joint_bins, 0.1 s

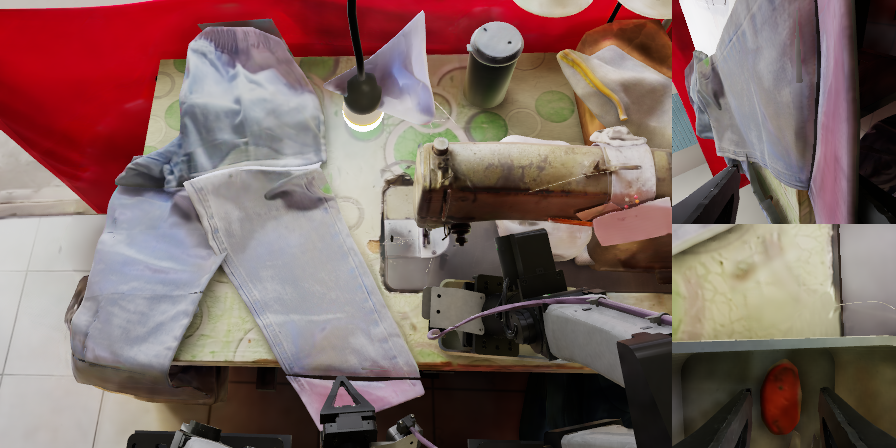R joints 12 86 19 -5 -18 -74, 208 -122 27, 22 36 -90, 97 -6 22, 33. L joints -105 119 38 -45 -50 -34, 89 51 40, 84 16 -51, -53 6 -85, 49. Camera -2 3 859, 39 7 -92, 3 -100 -6

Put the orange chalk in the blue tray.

128 128 128 128 128 128 94 128 128 128 128 128 128 143
